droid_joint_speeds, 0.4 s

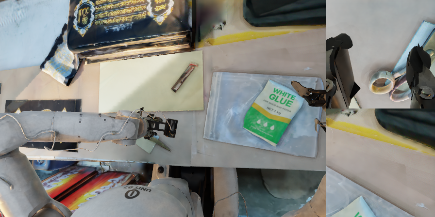R joints -88 -56 130 -107 -29 -40 55, 455 -442 237, 89 37 -27, 39 -92 2, 120. L joints -28 -71 41 -116 4 -7 -47, 286 77 57, 0 -4 -100, -99 14 -1, 45. Camera 300 -199 818, 8 30 -95, 3 -95 -30

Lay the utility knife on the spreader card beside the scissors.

[0.00, 0.00, 0.00, 0.00, 0.00, 0.00, 0.00, 0.00, 0.14, -0.08, -0.11, 0.40, -0.29, 0.17, -0.04, 0.61]
